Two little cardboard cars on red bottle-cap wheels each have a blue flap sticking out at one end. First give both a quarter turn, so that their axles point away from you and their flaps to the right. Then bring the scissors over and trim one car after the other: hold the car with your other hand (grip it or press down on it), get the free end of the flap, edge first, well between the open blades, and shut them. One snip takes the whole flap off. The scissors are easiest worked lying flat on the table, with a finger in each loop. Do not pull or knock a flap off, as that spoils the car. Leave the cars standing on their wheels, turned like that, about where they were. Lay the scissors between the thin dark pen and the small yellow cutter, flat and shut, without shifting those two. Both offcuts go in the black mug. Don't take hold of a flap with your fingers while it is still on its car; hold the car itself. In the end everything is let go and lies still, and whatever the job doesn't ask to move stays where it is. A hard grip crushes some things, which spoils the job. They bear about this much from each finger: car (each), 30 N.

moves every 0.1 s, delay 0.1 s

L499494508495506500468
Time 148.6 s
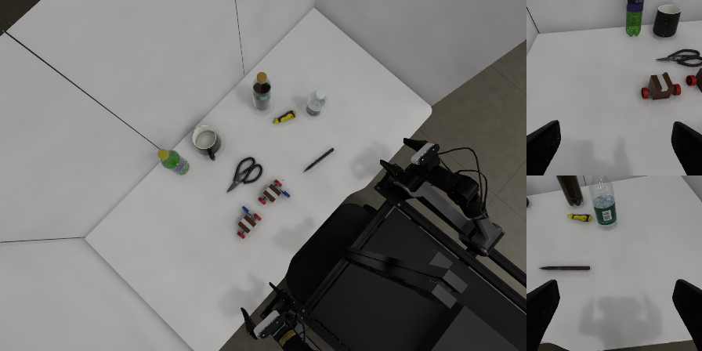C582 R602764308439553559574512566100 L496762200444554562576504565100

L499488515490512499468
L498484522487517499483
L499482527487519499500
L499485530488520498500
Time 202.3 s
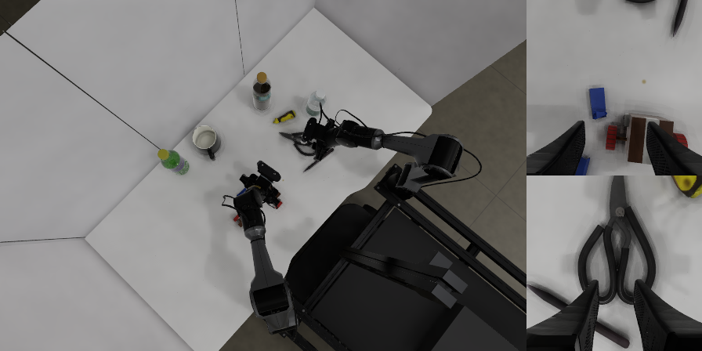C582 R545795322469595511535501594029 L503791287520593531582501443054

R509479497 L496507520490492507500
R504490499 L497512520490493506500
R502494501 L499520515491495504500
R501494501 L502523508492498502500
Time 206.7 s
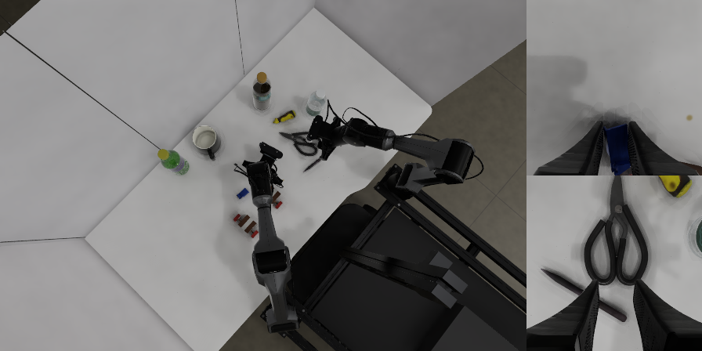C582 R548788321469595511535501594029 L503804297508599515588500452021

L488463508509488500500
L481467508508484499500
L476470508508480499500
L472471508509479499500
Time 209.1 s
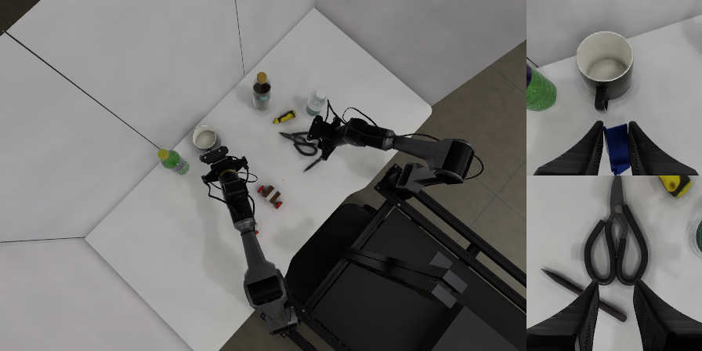C582 R548788321469595511535501594029 L466776303473580553590502544021

L489483504506497502500
L491484504505499502500
L492484504505499502500
L492485504505499502500
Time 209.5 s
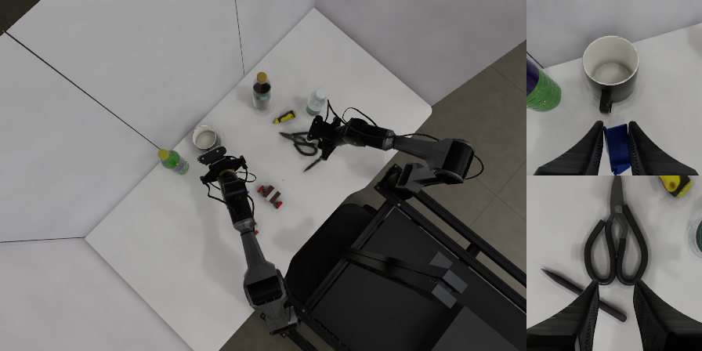C582 R548788321469595511535501594029 L465775304471580553589501546021

L493485504505499502500
L494487503504500502500
L496490502503500502500
L498495501
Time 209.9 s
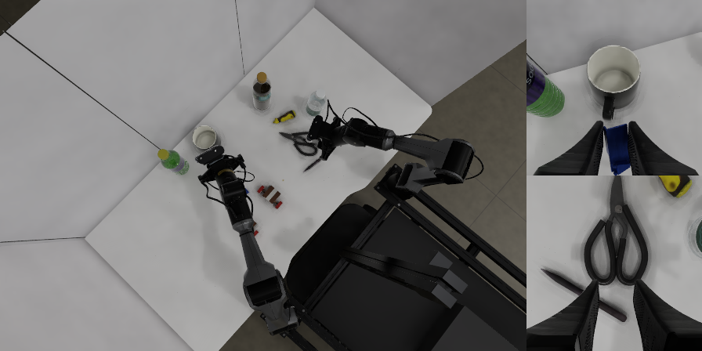C582 R548788321469595511535501594029 L464772304470577556588501547021

hold
hold
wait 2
L494501512503494502500
L487501524507487505500
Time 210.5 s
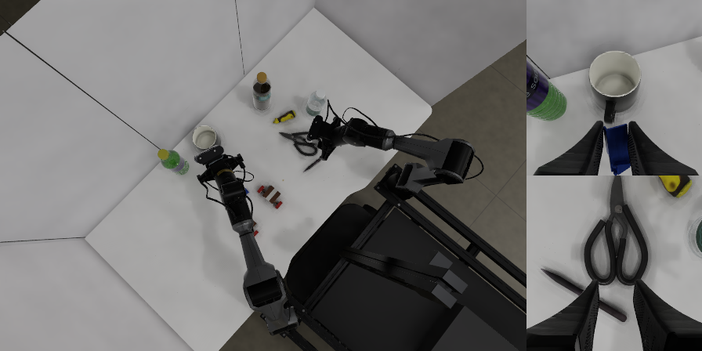C582 R548788321469595511535501594029 L463771305468576557588501548021

L482502534509482507500
L483505538510481507500
L483507538510481508500
L482508536509481508500
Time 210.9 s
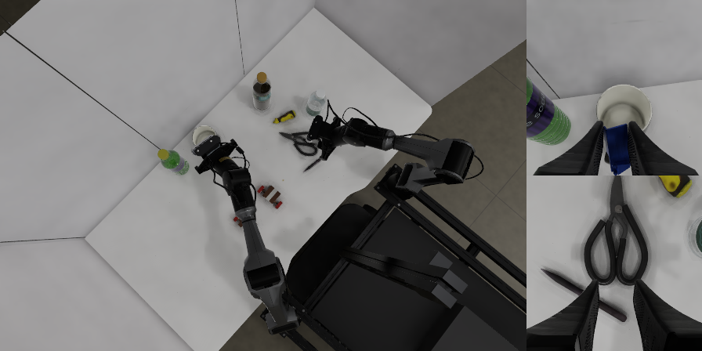C582 R548788321469595511535501594029 L456770316451566557577502563021

L482517529506486505500
L484524521502490502500
L489522511500495500500
L492523506498497500500
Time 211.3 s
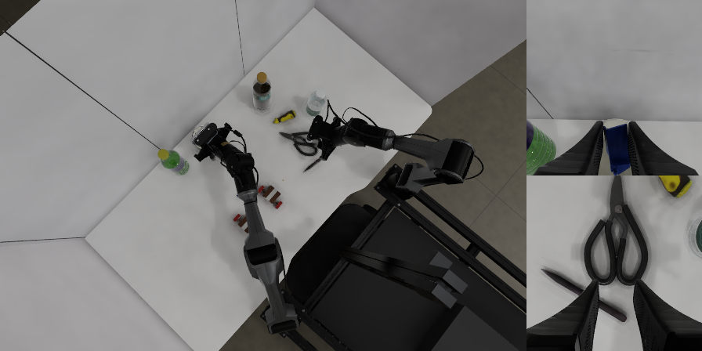C582 R548788321469595511535501594029 L450774326440558555568501573021

L492523503498498499500
L493523503
L495519501
L496516501
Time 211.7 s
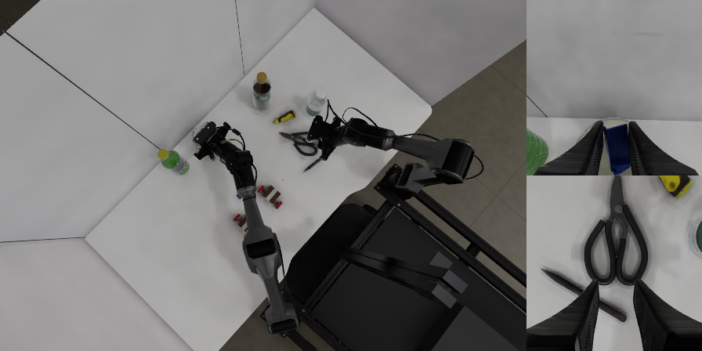C582 R548788321469595511535501594029 L449779328439559554567502574021

L497514501
L498516501
L499519501
L499520500497499499500
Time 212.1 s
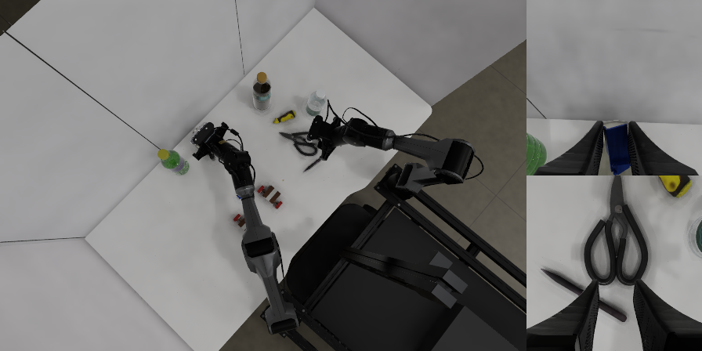C582 R548788321469595511535501594029 L447781328439558554567501575021

L498520500497499499500
L498517500497499499500
L498512499
L499507499
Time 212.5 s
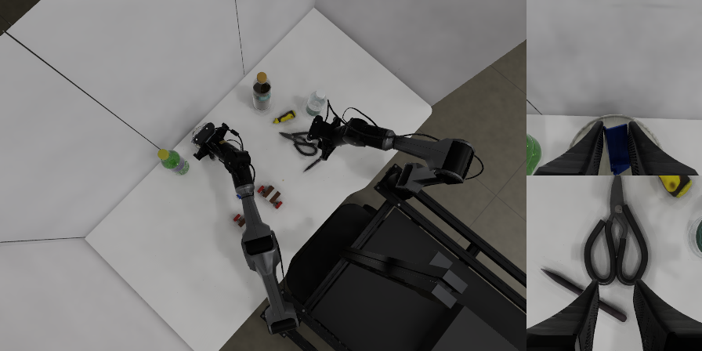C582 R548788321469595511535501594029 L447785329439559553567502575021

L499506498
L499506499
L500507499
L499506498
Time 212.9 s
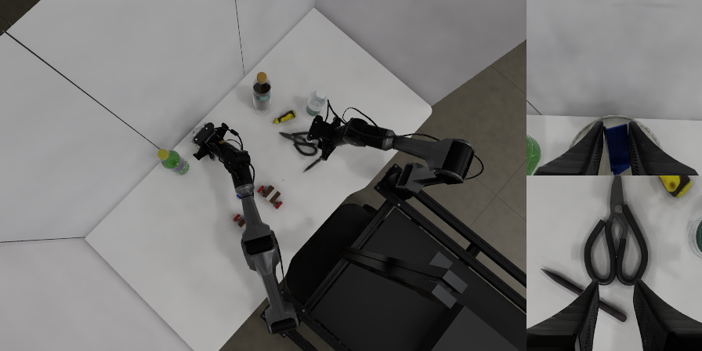C582 R548788321469595511535501594029 L447785329439559553566502575021

L500505498
L500503498
L500502499
hold
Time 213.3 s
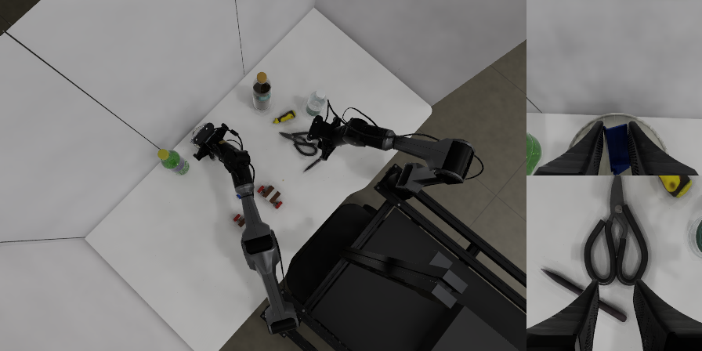C582 R548788321469595511535501594029 L447786328439559552566502575021

hold
hold
hold
hold
L500500500500500500514
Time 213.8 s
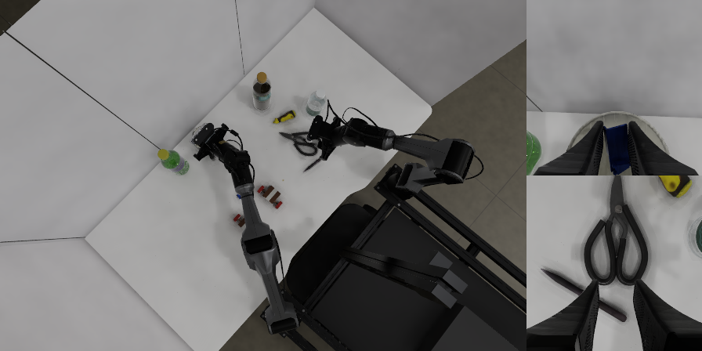C582 R548788321469595511535501594029 L447787328439560552566502575021

L500500500500500500509
hold
hold
hold
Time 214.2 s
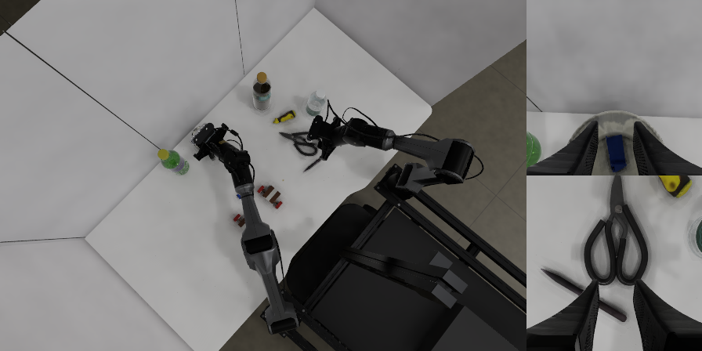C582 R548788321469595511535501594029 L447787328439560552566502575031

hold
hold
L506487495
L511473490501500501500
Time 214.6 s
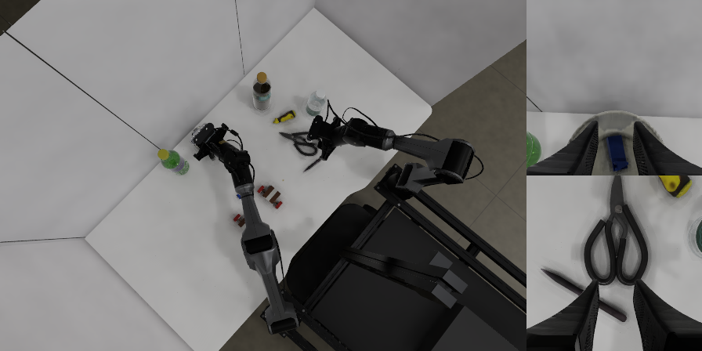C582 R548788321469595511535501594029 L447787328439560552566502575031

L516467486500503501500
L519466486500506502500
L520478485496512503500
L520489485493518503500
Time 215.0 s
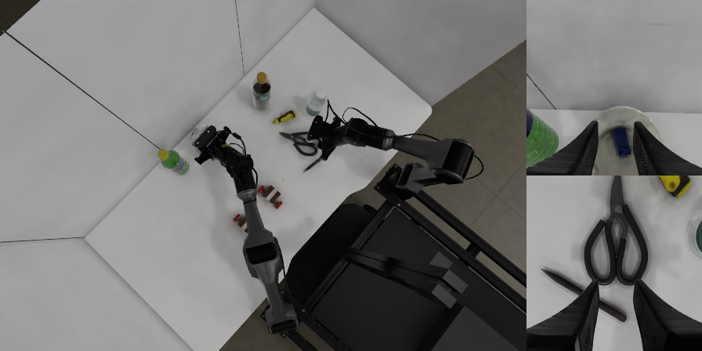C582 R548788321469595511535501594029 L450778323440560552567504574031

L520496485491522503500
L518499484490523502500
L516499483490523502500
L516499483491523502500
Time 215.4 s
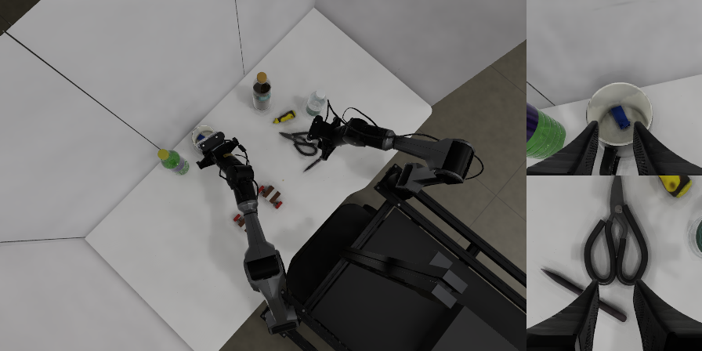C582 R548788321469595511535501594029 L457777317451566557582513555031

L517499483491523502500
L517500483491523502500
L517500483491523502500
L517501483491522502500
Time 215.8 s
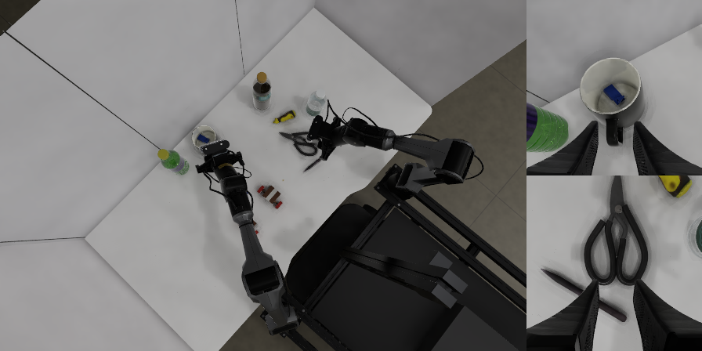C582 R548788321469595511535501594029 L461778311466573559593519530031

L517503481490522502500
L517505479489522501500
L517507479489522501500
L517509479489522501500
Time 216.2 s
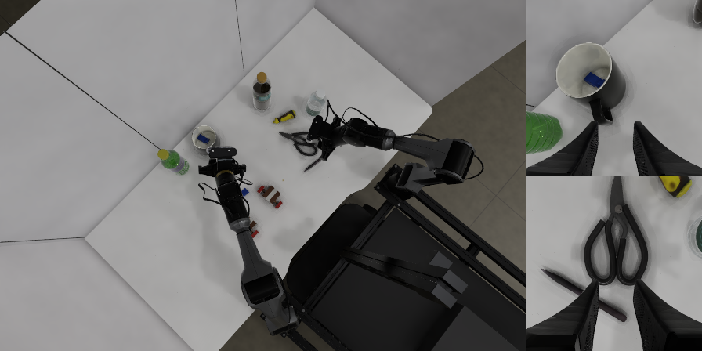C582 R548788321469595511535501594029 L467779305480580557597523503031

L517511478489522501500
L517512478489521501500
L517512478489521501500
L517512478489521501500
